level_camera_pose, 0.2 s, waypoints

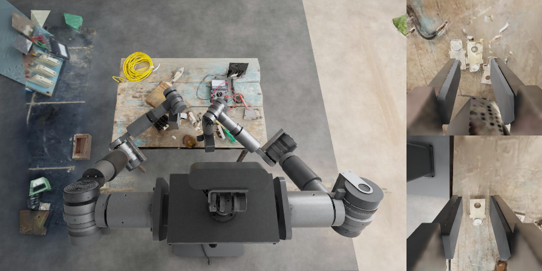R 36 1182 404, 0 100 0, -11 0 99, 21. L -126 1176 520, 1 100 0, -6 0 -100, 23. Camera 1203, 1 94 35, 100 -1 0
R509795351500600500489500599021 L468794380501600500494500400023

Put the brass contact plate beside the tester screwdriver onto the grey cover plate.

R509796351500600500489500599019 L468794380501600499495499400022
